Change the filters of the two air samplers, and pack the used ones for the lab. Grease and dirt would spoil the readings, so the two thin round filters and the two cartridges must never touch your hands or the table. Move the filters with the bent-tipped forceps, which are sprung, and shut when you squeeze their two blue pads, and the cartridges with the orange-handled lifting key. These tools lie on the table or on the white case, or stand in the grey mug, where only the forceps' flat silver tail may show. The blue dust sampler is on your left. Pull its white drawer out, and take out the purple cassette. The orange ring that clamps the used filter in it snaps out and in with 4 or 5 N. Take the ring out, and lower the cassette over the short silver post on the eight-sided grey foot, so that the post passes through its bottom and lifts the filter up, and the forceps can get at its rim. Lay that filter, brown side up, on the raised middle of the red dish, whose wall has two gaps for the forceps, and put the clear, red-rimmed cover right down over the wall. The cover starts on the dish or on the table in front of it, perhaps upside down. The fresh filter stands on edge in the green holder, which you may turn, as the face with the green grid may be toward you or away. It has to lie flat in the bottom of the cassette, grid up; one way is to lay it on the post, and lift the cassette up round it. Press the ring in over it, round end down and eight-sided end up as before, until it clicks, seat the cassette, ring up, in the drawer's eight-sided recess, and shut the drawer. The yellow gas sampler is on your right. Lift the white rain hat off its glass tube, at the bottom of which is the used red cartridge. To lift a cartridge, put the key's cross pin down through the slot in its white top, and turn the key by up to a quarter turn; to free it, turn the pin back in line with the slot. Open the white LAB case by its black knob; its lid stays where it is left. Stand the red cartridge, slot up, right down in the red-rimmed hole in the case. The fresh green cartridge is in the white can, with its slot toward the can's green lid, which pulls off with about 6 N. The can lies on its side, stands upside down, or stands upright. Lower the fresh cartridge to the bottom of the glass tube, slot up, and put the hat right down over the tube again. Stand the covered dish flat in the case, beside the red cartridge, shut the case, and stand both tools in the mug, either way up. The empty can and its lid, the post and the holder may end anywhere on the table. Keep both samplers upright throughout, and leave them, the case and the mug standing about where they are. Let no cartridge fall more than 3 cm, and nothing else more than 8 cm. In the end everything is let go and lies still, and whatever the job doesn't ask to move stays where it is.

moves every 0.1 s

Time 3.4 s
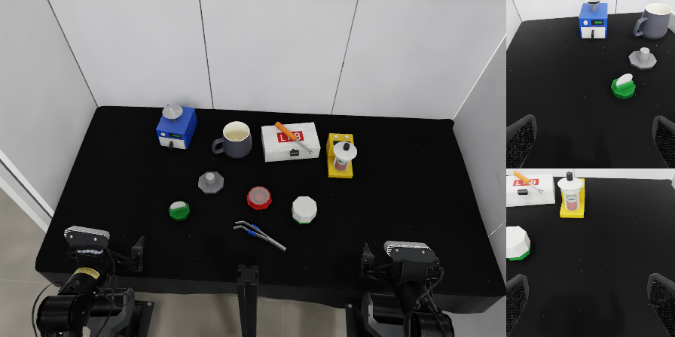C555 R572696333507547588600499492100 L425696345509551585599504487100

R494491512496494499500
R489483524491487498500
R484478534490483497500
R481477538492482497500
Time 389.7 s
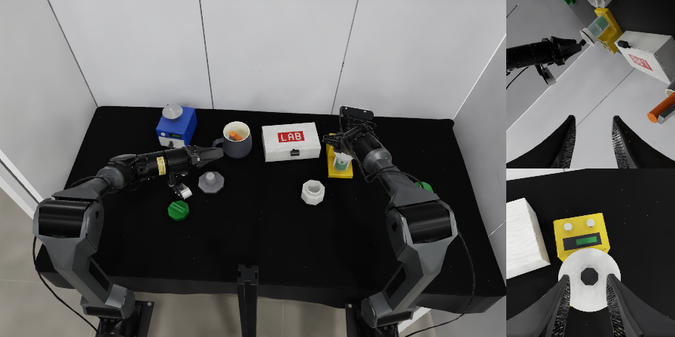C555 R565710416516578560596501474029 L479697398592519534463570561030

R496482483
R498491490
R499497496
R498498497
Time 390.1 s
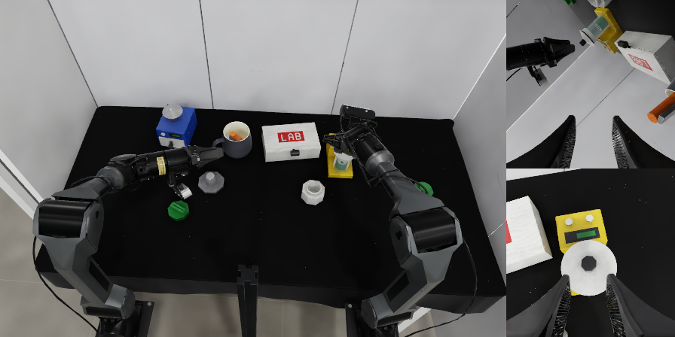C555 R564706413516579560596501473029 L479697398592519534463570561030

R498497498
R499497498
R500497499
R500498500
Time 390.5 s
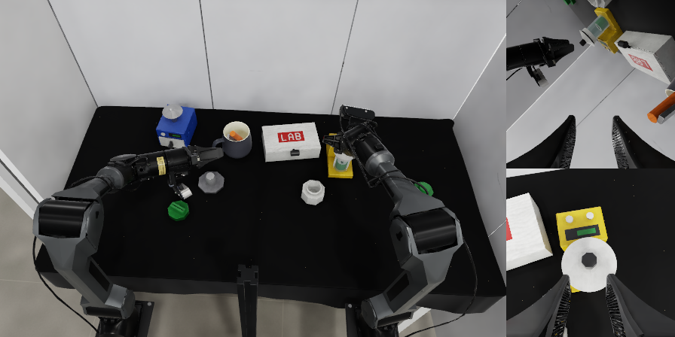C555 R564705412516579559596500473029 L479697398592519534463570561030

hold
hold
hold
hold
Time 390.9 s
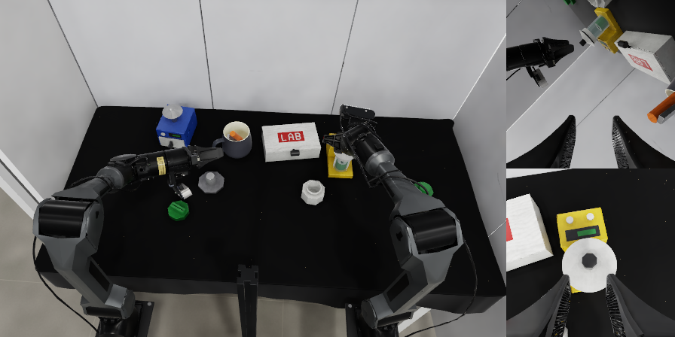C555 R564705412516579559596500474029 L479697398592519534463570561030

hold
hold
hold
hold
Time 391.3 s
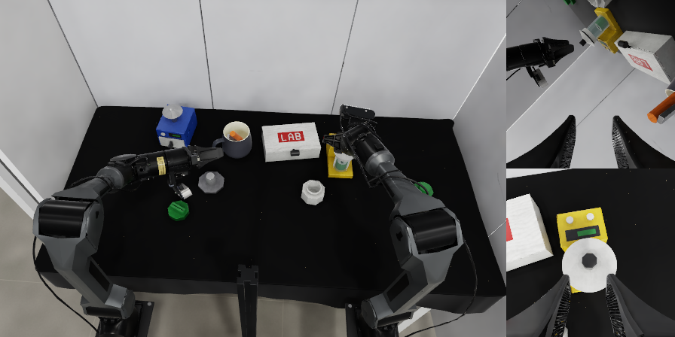C555 R564705412516579559596500474029 L479697398592519534463570561030

hold
hold
hold
hold
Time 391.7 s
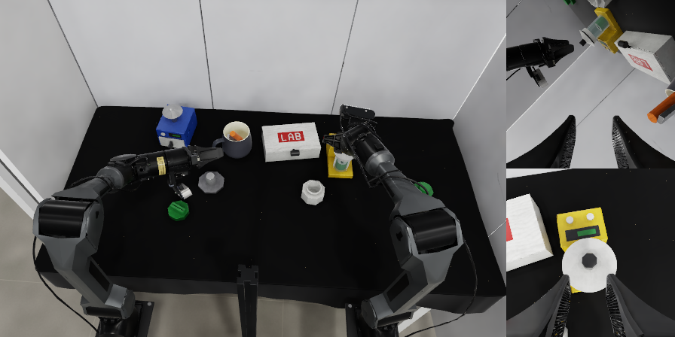C555 R564705412516579559596500474029 L479697398592519534463570561030

done
